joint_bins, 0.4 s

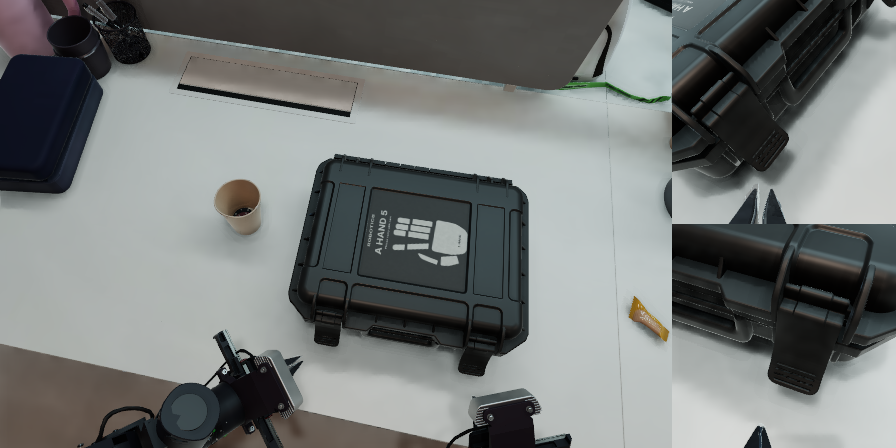R joints 37 36 18 -16 14 8, 228 -185 91, 76 29 -58, 36 -93 0, 0. L joints -49 59 18 16 -7 18, 234 74 97, 66 -59 -46, -74 -61 -29, 6. Camera 146 -7 778, 42 8 -91, 19 -98 0

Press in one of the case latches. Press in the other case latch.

128 128 128 128 128 128 0 99 151 150 106 89 65 0
